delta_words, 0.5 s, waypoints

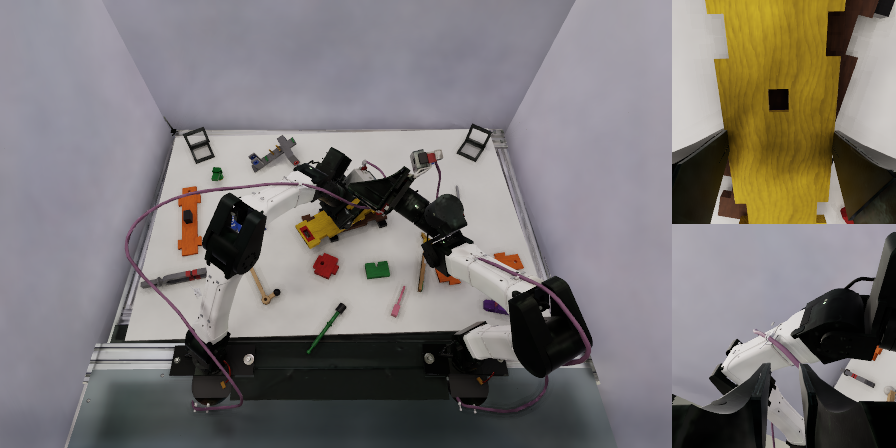R 37 640 474, -81 -27 53, 2 88 47, 24. L 6 917 583, 43 86 26, 53 -1 -85, 84. Camera 961, -1 86 51, 100 1 0

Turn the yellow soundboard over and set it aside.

R right 0 tipaway 0 open 1 L left 1 up 36 tipaway 0 close 40
